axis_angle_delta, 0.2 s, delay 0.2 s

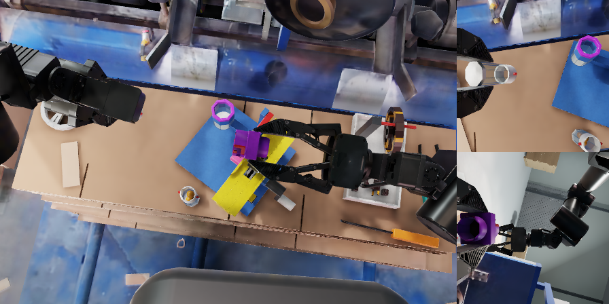R 311 5 194, 0 100 7, 97 -2 26, 42. L 376 273 94, 22 -11 -97, -96 14 -24, 32. Camera 148 24 773, 25 4 -97, 16 -99 0

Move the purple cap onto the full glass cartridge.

right position: 0.0 0.0 0.0; gripper: 3.0
left position: 3.1 5.0 -5.2; rotation: 0.86 0.36 0.36 26.7; gripper: 1.9
